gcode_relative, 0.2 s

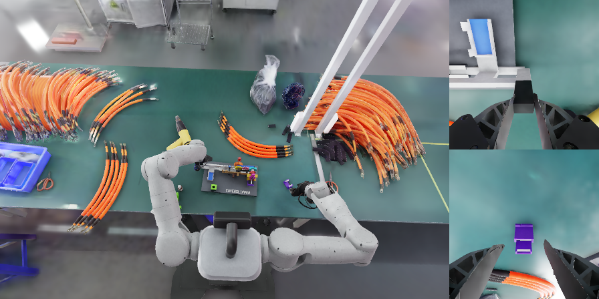R 393 -390 61, 44 25 -86, -50 87 0, 59. L 523 174 100, 26 -1 -97, 6 100 1, 24. Camera -104 26 1395, 48 0 -88, 3 -100 1

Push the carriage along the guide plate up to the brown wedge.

T1 G91 G1 X0.0 Y0.0 Z0.0 A0.0 B0.0 C0.0 S58.4
T2 G91 G1 X0.5 Y-4.9 Z0.1 A0.0 B0.0 C0.0 S23.4
